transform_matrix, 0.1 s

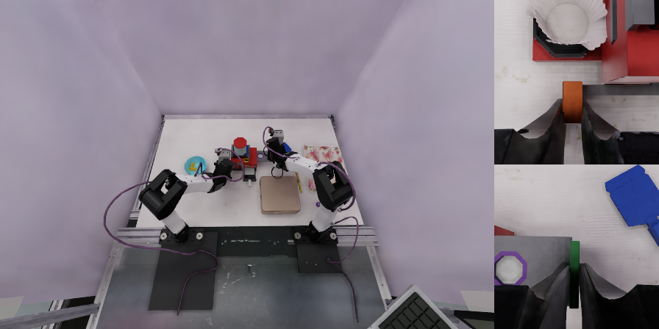R 414 -132 87, 78 -2 -62, -3 -100 0, 8. L 334 124 38, 80 -2 -60, -2 -100 0, 16. Camera -164 14 945, 51 -1 -86, 0 -100 1
right matrix: 0.619 -0.027 0.785 0.414 -0.017 -1.000 -0.021 -0.132 0.785 0.000 -0.619 0.087; gripper: 0.008
left matrix: 0.599 -0.020 0.801 0.334 -0.012 -1.000 -0.015 0.124 0.801 -0.001 -0.599 0.038; gripper: 0.016

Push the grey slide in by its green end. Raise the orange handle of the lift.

right matrix: 0.651 -0.019 0.759 0.394 -0.011 -1.000 -0.015 -0.127 0.759 0.001 -0.651 0.088; gripper: 0.000
left matrix: 0.652 -0.021 0.758 0.313 -0.019 -1.000 -0.011 0.133 0.758 -0.008 -0.652 0.024; gripper: 0.000
